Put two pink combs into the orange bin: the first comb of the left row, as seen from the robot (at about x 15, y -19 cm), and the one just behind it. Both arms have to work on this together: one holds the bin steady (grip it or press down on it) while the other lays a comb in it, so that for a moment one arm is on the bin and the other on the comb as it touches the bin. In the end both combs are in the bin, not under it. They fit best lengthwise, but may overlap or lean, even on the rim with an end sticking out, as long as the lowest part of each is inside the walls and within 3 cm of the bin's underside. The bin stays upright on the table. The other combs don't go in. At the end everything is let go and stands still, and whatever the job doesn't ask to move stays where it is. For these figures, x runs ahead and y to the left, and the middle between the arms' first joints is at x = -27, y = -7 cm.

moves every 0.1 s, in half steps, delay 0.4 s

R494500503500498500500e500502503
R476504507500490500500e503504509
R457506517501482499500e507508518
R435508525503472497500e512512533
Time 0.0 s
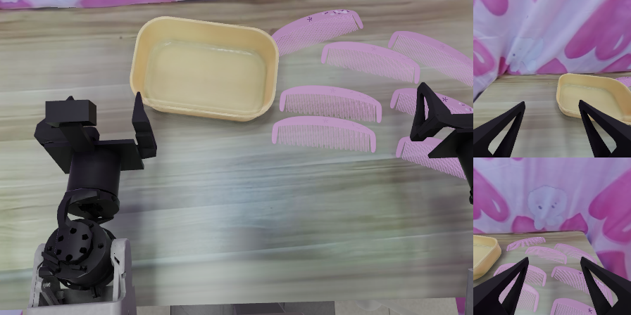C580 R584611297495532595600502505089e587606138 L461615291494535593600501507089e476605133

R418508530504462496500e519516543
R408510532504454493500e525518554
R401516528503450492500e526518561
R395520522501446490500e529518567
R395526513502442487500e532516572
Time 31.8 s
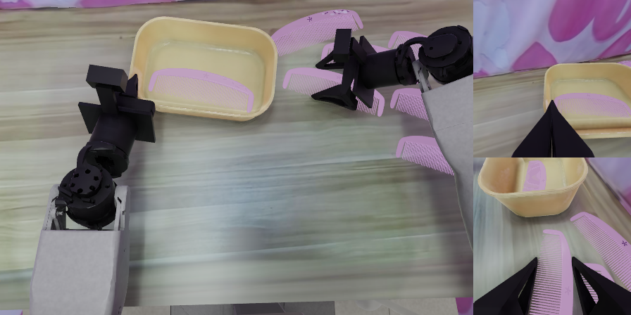C580 R545649313431572510520505598058e605611201 L467634306512541590599500486000e464611148

R433448507
R418476499
R414482498
R448482501
R480484506
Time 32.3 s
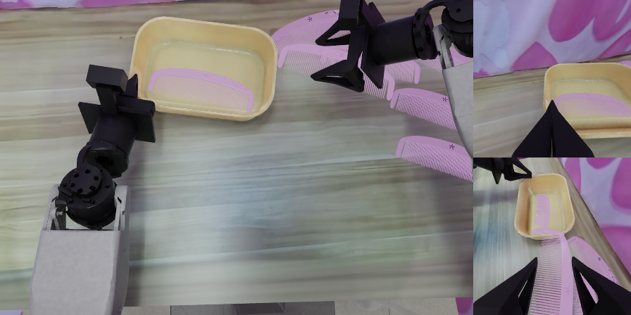C580 R538628313430571510519505598058e604610205 L467634306512541590599500486000e464611148

R501482510
R506484509
R501486504
R500486503
R500490503
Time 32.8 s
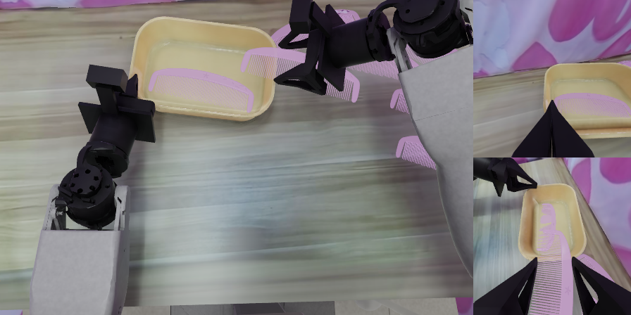C580 R525628312430571508518506598058e598611207 L467634306512541590599500486000e464611148

R500492503
hold
hold
hold
hold
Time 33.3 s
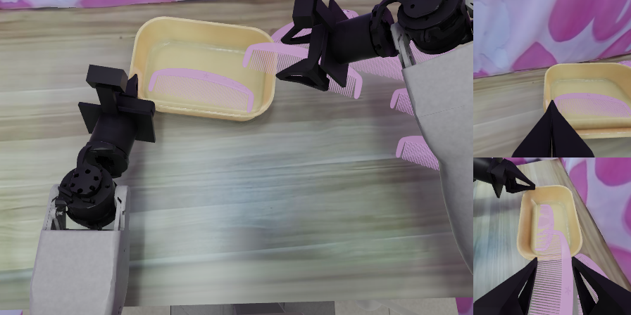C580 R525626313430571509518505598058e598611207 L467634306512541590599500486000e464611148

R480500500
R459502498
R424502499501498501490
R391502498500494506490
R378500496500492508490
R381498499503492509490
R387500502501492507490
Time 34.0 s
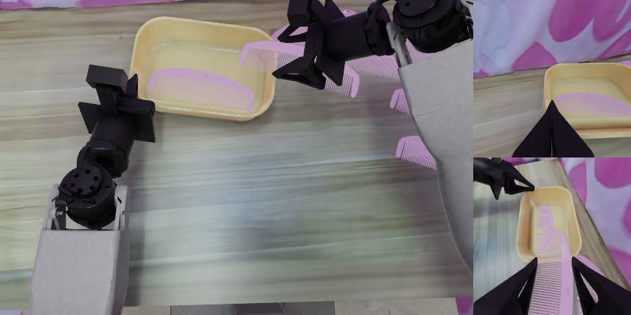C580 R522626313430571510519504598058e596610208 L467634306512541590599500486000e464611148

R387504502501490507490
R412536505501494507490
R435566502501496504490
R462578495
R482578493
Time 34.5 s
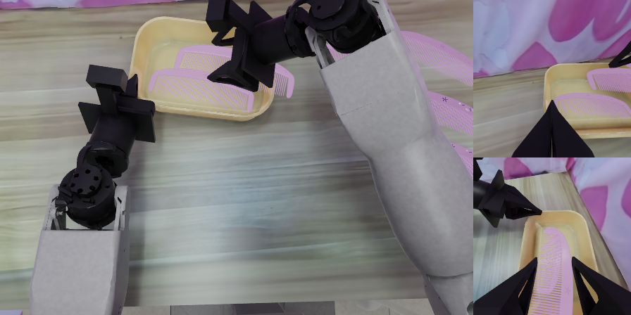C580 R496628312427568506512505599058e581610212 L467634306512541590599500486000e464611148

R489554494e503500503
R490536496e508498506
R497526497
R508522506
R514516506499500499514
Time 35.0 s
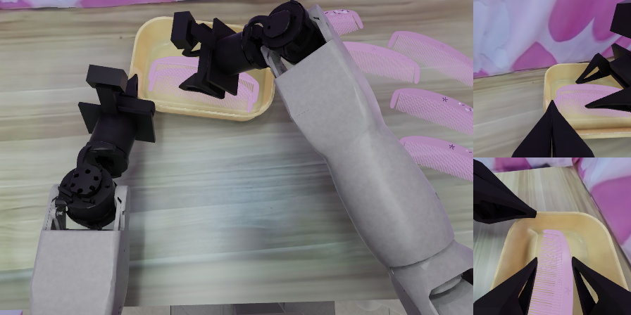C580 R485643313426567505510504599058e573610213 L467634306512541590599500486000e464611148

R510508504500500500511
R507504501500500500508
R507506501e516500504
R507506501e517500506
R513506504
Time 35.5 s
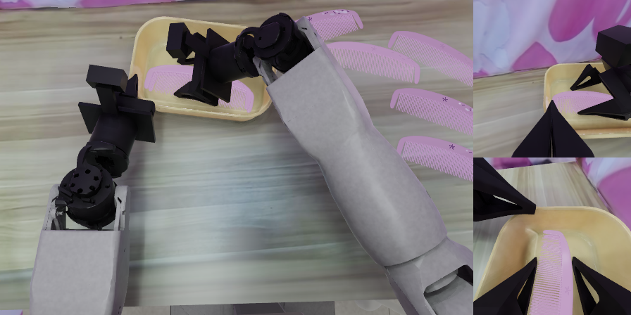C580 R482647312425566504509505600064e573609214 L467634306512541590599500486000e464611148

R508506503
R504506499
R501504499
hold
R501488499 L501488499
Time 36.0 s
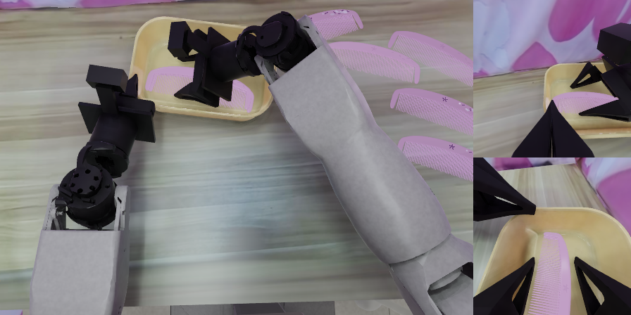C580 R483647312424565503508504600068e574609214 L467634306512541590599500486000e464611148

R503474500 L501474499
R504442499 L500460494
R504416499 L499444496
R508400500 L494436491508500500540
R511400503 L492434489508500500540
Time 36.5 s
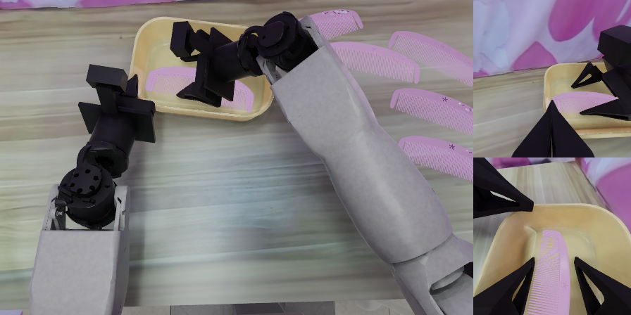C580 R484647313425566504509504599068e575609215 L467634306512542590599500486000e464611148

R541426496503496500500 L489446483507500501540
R568452492503492500500 L490452482507500501540
R581480491501492499500 L493460487507500501540
R579496492500494497500 L492466494506498500535
R541502490 L494472503506498500518
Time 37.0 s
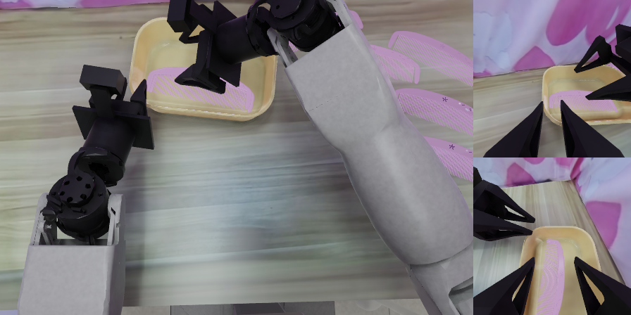C580 R486627312424565503508505600068e579609216 L468627302513544589599499486035e464610145

R510502490 L494474506507500501507
R493500493 L494474508507500501500
R493498493 L494476508507500501500
R494496494 L494474508507500501500
R494498494 L494474508507500501500
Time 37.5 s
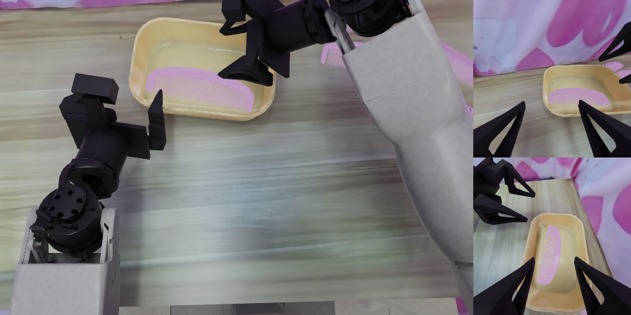C580 R502622312425567501505504600068e591608217 L468624298513544589599499486088e464608141

R496498499 L494480506
L497488506
L500494503
hold
hold
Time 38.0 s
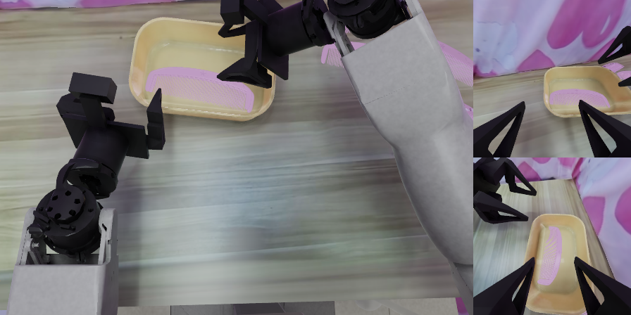C580 R501622311425566501504504600068e591609216 L467623298513543589599499486089e464608141

hold
hold
hold
hold
hold
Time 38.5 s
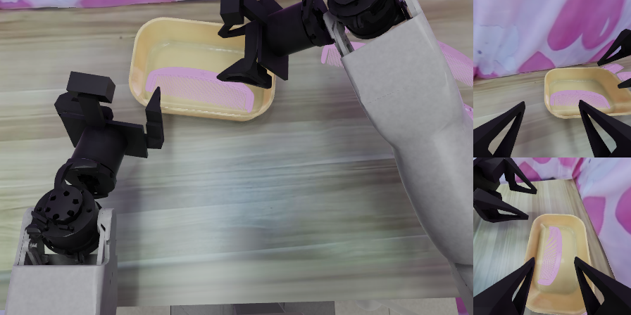C580 R501622311425566501504504600068e591609216 L467622298513543589599500486089e464608141

hold
hold
hold
hold
hold
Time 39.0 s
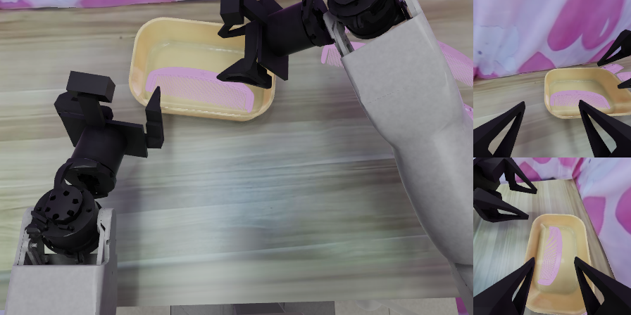C580 R501622311425566501504504600068e591609216 L467622298513543589599500486089e464608141

hold
hold
hold
hold
hold
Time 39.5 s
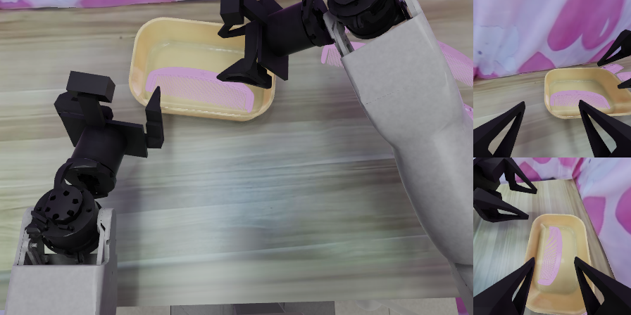C580 R501622311425566501504504600068e591609216 L467622298513543589599500486089e464608141

done
